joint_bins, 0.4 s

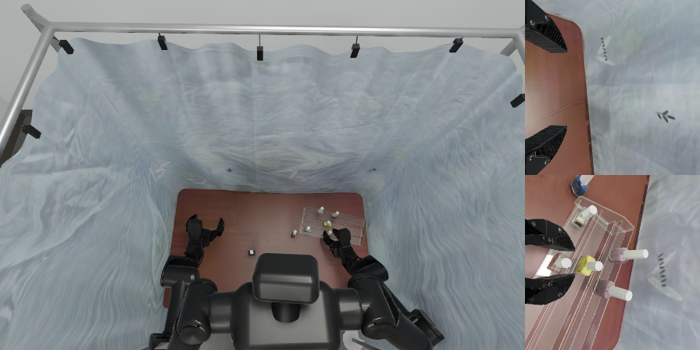R joints 31 -42 13 -109 -36 17 -11, 321 -281 73, 69 15 -71, 22 -98 0, 36. L joints 36 23 13 -135 24 39 -3, 377 288 226, 81 -15 -56, -18 -98 1, 105. Camera 28 54 1486, 40 -1 -92, -3 -100 0

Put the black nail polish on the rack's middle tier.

143 111 115 93 115 144 120 89 128 128 128 128 128 128 128 255
